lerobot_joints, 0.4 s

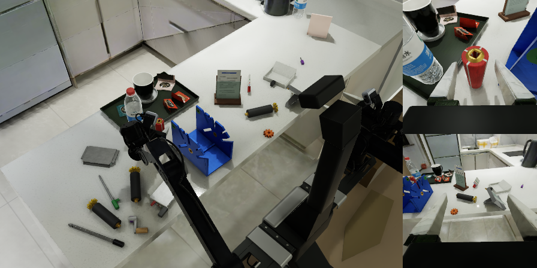R joints 0 -2 -1 1 -3 1, 137 -340 236, 100 -6 -3, -6 -100 -4, 99. L joints -11 154 -103 -23 -48 26, 576 109 86, 44 -84 -33, -89 -46 -1, 60. Camera -235 649 1148, 48 -45 -75, -69 -73 0
{"right_j1.pos": -0.3, "right_j2.pos": -1.6, "right_j3.pos": -0.7, "right_j4.pos": 1.3, "right_j5.pos": -3.0, "right_j6.pos": 1.3, "right_grip.pos": 100, "left_j1.pos": -10.5, "left_j2.pos": 153.6, "left_j3.pos": -102.7, "left_j4.pos": -22.8, "left_j5.pos": -47.9, "left_j6.pos": 25.7, "left_grip.pos": 61}

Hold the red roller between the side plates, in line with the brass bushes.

{"right_j1.pos": -0.3, "right_j2.pos": -1.6, "right_j3.pos": -0.7, "right_j4.pos": 1.3, "right_j5.pos": -3.0, "right_j6.pos": 1.3, "right_grip.pos": 100, "left_j1.pos": -11.5, "left_j2.pos": 155.7, "left_j3.pos": -106.6, "left_j4.pos": -21.5, "left_j5.pos": -46.6, "left_j6.pos": 24.8, "left_grip.pos": 60}
